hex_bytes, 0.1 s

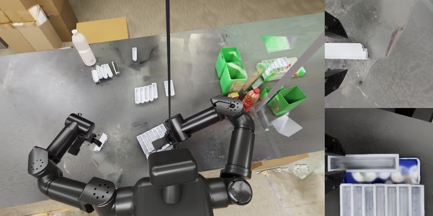R 42 1162 335, 0 100 -1, -47 1 89, 28. L -463 1192 364, 0 100 0, -92 0 39, 59. Camera 1268, -2 89 46, 100 2 0

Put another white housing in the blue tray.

815803807800800800FF68008008008008008006BA
